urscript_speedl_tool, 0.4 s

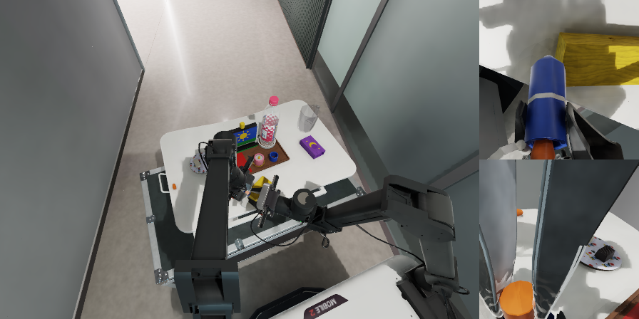R 22 632 295, -91 11 39, 35 -29 89, 22. L 20 596 284, 33 94 8, 50 -24 83, 12. Camera 709, 0 83 56, 100 0 0

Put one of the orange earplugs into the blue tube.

speedl(in_tool([0.000, 0.000, 0.000, 0.00, 0.00, 0.00]), a=5) # right
rq_move(255) # right
speedl(in_tool([0.003, 0.001, 0.009, 0.00, 0.00, 0.00]), a=5) # left
rq_move(255) # left
